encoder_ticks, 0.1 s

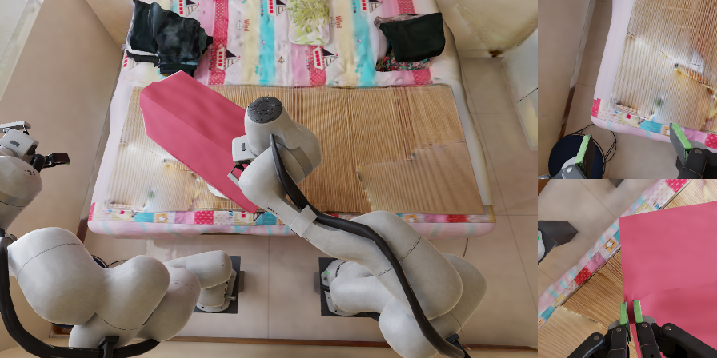R joints 35 -23 8 -113 4 90 -99, 293 30 482, -1 0 -100, 60 80 -1, 10. L joints 14 -22 39 -116 5 122 33, 323 744 475, 36 21 -91, 35 -93 -7, 88. Camera 3 3 1244, 34 4 -94, 2 -100 -3
2447,1790,2144,763,2092,3071,925,10,2202,1799,2492,723,2101,3441,2425,88

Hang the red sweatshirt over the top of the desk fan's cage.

2446,1803,2118,770,2072,3078,840,0,2202,1799,2492,723,2101,3441,2425,88
